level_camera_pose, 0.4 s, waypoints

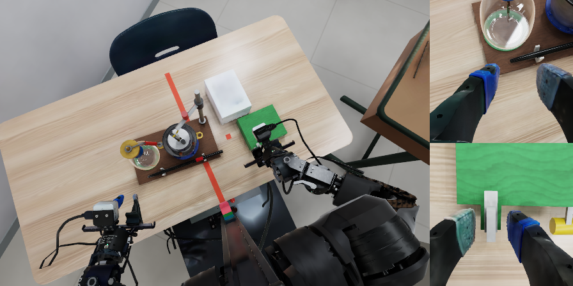R 155 712 129, -12 91 41, 90 -8 44, 23. L -227 580 -30, -4 62 78, 100 0 5, 31. Camera 770, 0 98 20, 100 0 0
R539678282488591541590492544023 L443645243496562578600500505031

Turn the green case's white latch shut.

R545658277488590541590492544024 L443645243496562578600500505032
